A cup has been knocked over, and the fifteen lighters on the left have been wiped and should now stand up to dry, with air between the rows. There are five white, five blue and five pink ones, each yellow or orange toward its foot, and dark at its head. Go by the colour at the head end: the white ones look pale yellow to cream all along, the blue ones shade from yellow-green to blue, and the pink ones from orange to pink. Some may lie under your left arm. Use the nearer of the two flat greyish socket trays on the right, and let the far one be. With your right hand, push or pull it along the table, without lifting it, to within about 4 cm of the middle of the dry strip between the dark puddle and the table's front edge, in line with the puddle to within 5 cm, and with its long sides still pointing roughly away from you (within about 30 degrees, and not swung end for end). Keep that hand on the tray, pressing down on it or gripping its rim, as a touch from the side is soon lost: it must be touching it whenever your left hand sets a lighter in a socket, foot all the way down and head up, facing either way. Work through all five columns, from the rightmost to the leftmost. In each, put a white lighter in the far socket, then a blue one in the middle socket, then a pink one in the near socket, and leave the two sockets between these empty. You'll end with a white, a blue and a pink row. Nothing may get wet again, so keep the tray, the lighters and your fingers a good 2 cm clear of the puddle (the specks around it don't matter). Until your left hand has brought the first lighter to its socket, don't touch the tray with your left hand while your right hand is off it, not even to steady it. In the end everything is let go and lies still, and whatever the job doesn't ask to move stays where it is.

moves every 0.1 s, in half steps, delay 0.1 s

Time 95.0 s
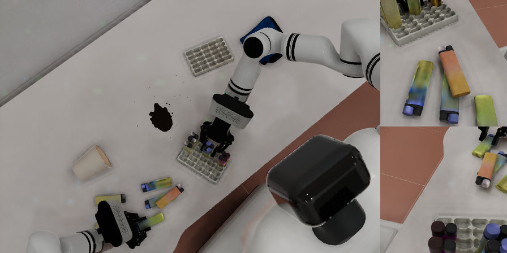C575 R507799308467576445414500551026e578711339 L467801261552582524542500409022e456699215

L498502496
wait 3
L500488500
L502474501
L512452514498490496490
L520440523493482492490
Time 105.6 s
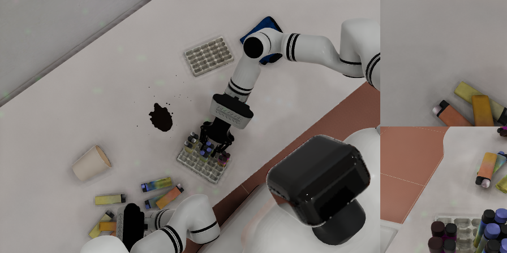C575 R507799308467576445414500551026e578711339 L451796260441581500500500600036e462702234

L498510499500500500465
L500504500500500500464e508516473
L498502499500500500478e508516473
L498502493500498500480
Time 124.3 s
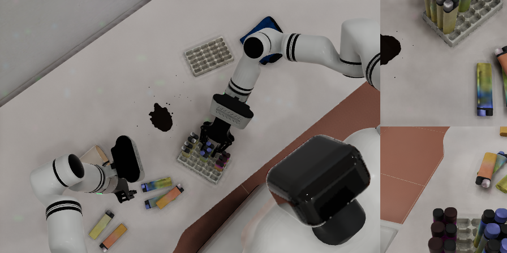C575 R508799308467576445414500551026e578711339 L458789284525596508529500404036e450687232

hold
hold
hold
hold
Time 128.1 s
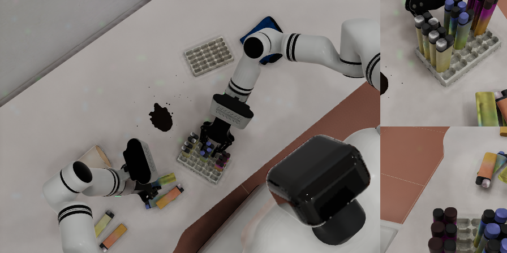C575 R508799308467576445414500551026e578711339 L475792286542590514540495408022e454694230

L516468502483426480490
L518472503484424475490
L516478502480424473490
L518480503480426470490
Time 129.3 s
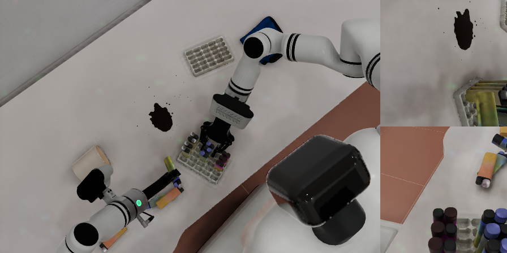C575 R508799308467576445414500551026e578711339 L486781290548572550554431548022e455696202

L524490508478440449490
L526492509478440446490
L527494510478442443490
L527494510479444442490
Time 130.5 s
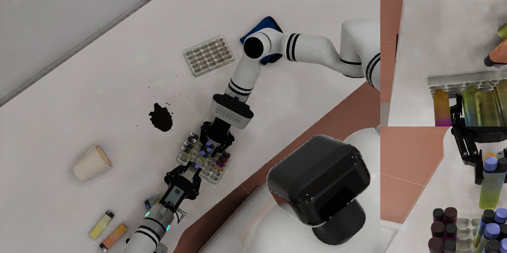C575 R508799308467576445414500551026e578711339 L499783295546545576416494554022e472709194

L516506522500496490490
L508494513
L501490506
L501492506
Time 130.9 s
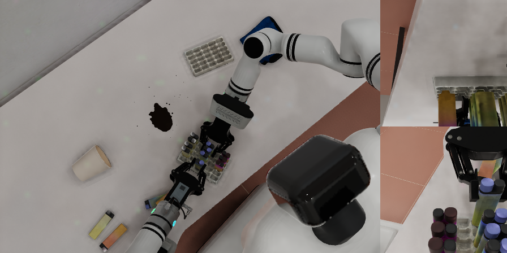C575 R508799308467576445414500551026e578711339 L502785298547544577415499552022e474711197

L501492506
L499492504
L500494503
L500496503
hold
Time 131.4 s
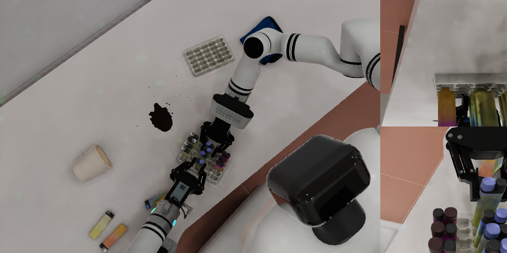C575 R508799308467576445414500551026e578711339 L502785298547543577415500552022e474711197

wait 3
R500502500 L503500502502502501490
R500504500 L505502504504502505490
L505508504
L505512504
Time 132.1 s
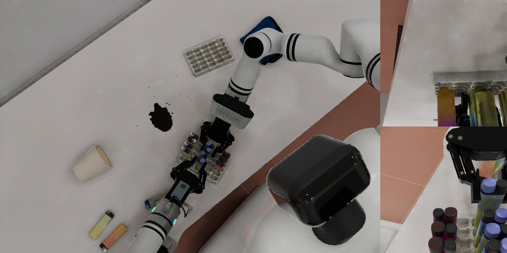C575 R508799308467576444414500551026e578711339 L502784299547542578415497553022e474712197

L503510502
L502506501
L500508500
L500508500
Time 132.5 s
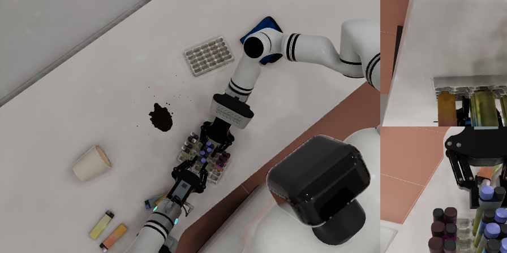C575 R508799308467576444414500551026e578711339 L502786299547542578415497553022e475713198

L502506501
L500510500
L500512500
L499514502
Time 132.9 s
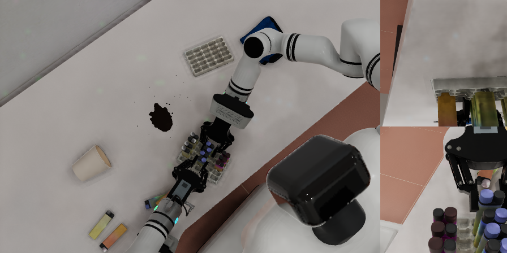C575 R508799308467576444414500551026e578711339 L503787300547542578415497553022e476714200

L497512500
L499510502
R500502500 L499506502
R502502501 L499500502
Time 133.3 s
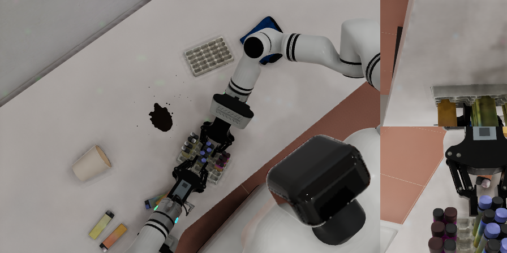C575 R508799308467576444414500551026e578711339 L503789300547542578415497553022e476714201

hold
hold
hold
hold
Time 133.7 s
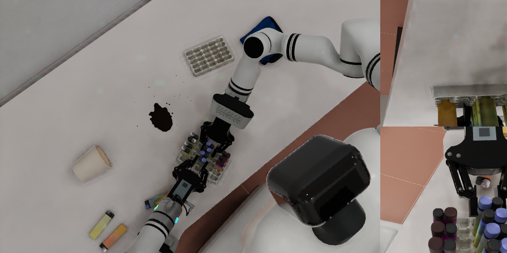C575 R508799308467576444414500551026e578711339 L503789300547542577415497553022e476714201

L498500499500500500514
R500504500 L498500499500500500510
L498500499500500500507
hold
L488484479
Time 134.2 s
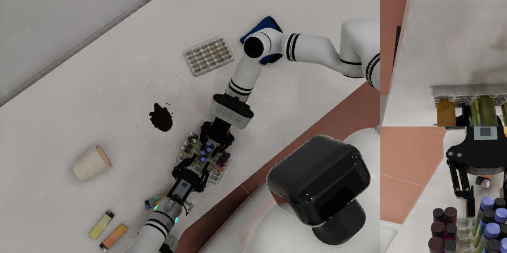C575 R508799308467576444414500551026e578711339 L503789300547542578415497553031e476713200

L478466459497500500500
L474472451472502501500
L475482456450504503500
L468482473448512513500
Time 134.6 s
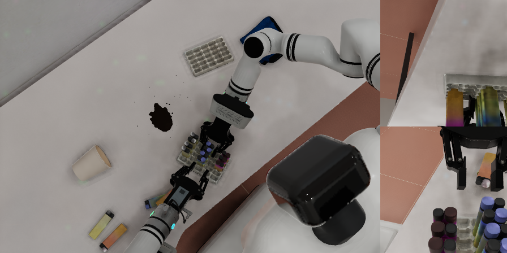C575 R508799308467576444414500551026e578711339 L502784294549548573415506552031e470707194

L467490480444518518500
R500502500 L467486498449526524506
R502500501 L470484507454532528506
L484486511452540537500e519412674
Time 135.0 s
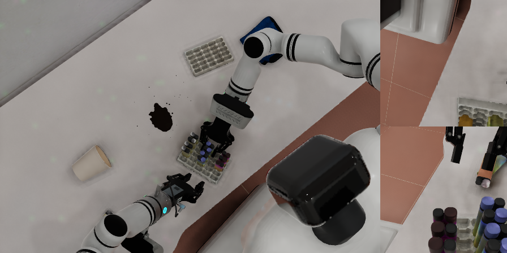C575 R508799308467576444414500551026e578711339 L498782287549580535420526554034e446677223

L494496501449550544500
L500506497458552556500
L506510499466546565500
L508514499477540560500
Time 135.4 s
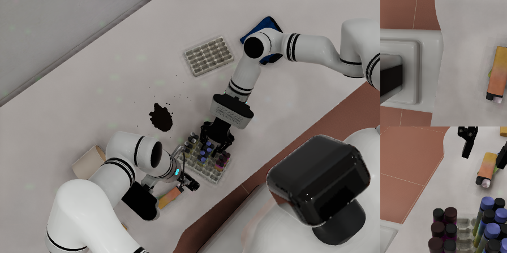C575 R508799308467576445414500551026e578711339 L495782287521598494428520566036e458665256

L508516499486530555500
L507522498492518541500
L507526498496512529500
L502516497499506514500e533530510
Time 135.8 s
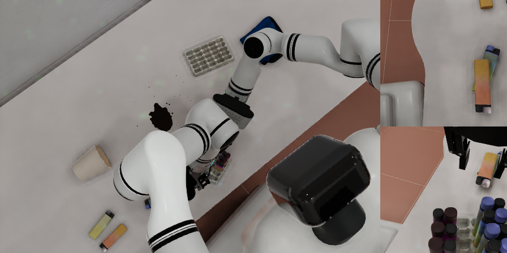C575 R508799308467576445414500551026e578711339 L495785287484597484435502576036e479667274

L504506495e506516499
L498502496
hold
hold
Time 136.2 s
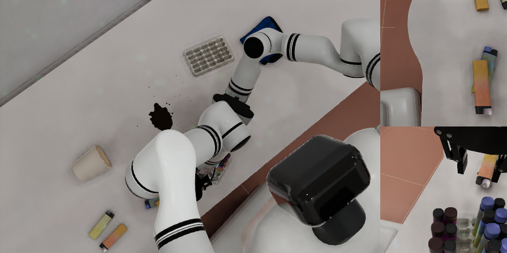C575 R508799308467576445414500551026e578711339 L496787287480597484437500578036e482670275

hold
L481512488496500505500
L462522477491500508500
L456532472488500513500
L459540472486500515500
L475542474491500508500
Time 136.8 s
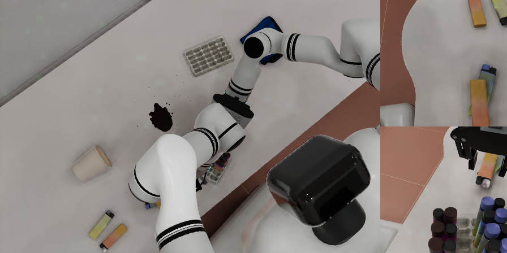C575 R508799308467576445414500551026e578711339 L488791283473594478437499577036e483676274

L486540479
L491530488
L495522494
L500512497500502500464e495530484
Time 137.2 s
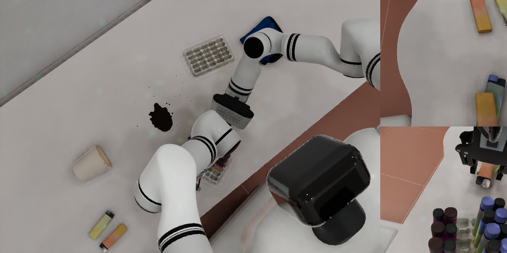C575 R508799308467576445414500551026e578711339 L484798280471592476437500577036e483684271

L501506498500502500464e493528482
L498504493497500500478
L502504494497500500479
L501502496500500500479
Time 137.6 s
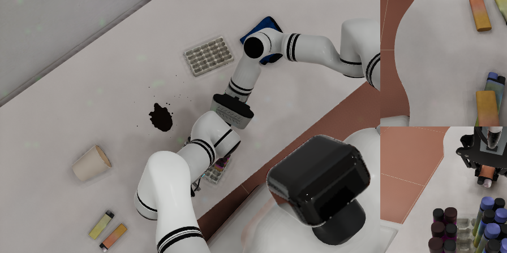C575 R508799308467576445414500551026e578711339 L484799280470592476437500578022e483688269

L502502497500500500479
L502504497
L502504497
L502502497
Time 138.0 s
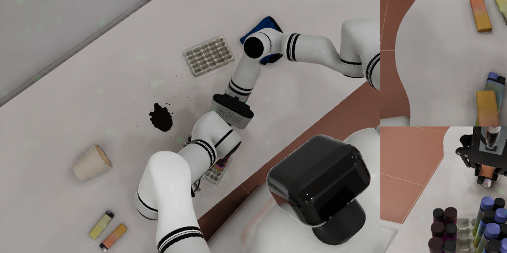C575 R508799308467576445414500551026e578711339 L484799280470592476437499578022e483687269

L502502497
L502502497
L502502497
L502502497
L502502497
L502502497
L504484498
L506464499
L504450505507498498490
L508444506512498494490e443478480
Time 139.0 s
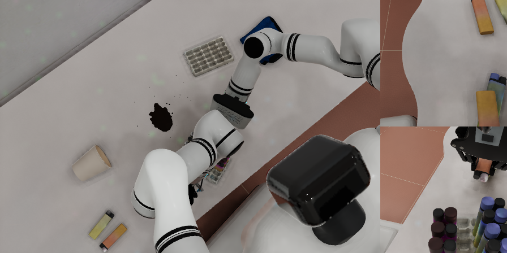C575 R508799308467576445414500551026e578711339 L486795279471593476437500577022e480685268

L510452510525496486490e415486454
L506464505536492482490
L514466505546490472490
L517468510555490464490
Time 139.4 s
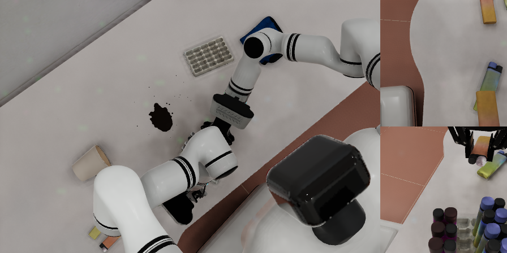C575 R508799308467576445414500551026e578711339 L492785281484599497434492574022e464681258

L518474509558488459490e405534309
L521478508558484456490e442554267
L523488500553482452490
L526494499550486453490
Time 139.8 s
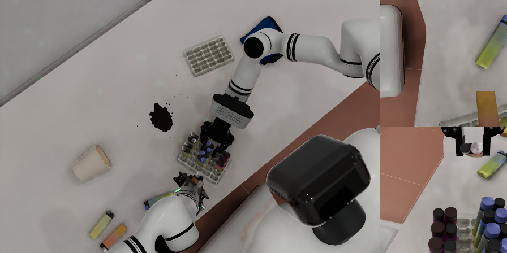C575 R508799308467576445414500551026e578711339 L499779286514591539425484564022e449686223

L524502501549488452490
L529508502546490449490
L529510504539494454490
L533508512536498459490
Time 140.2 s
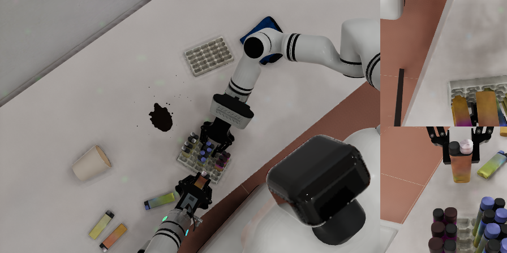C575 R508799308467576445414500551026e578711339 L504780288538562569416492553022e456693194

L533508520528500469490
L533510522521500478490
L530514523512500487490
L527520520506500492490
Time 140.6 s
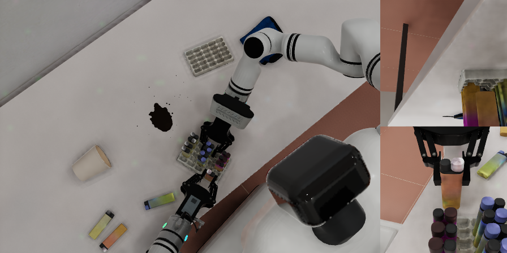C575 R508799308467576445414500551026e578711339 L509783291547541578414499552022e463703197

L518510513
L508500506
hold
hold
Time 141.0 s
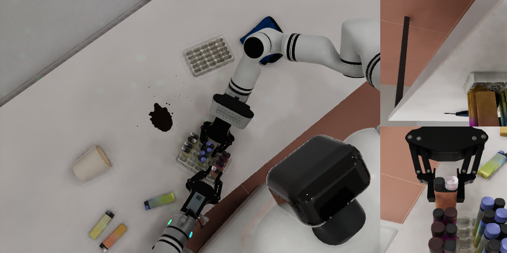C575 R508799308467576445414500551026e578711339 L511784293548538579414500552022e467707199

hold
R500502500 L504502501500496500490
R499504502 L506502502503490500490
L506504505501492498490
L506508505
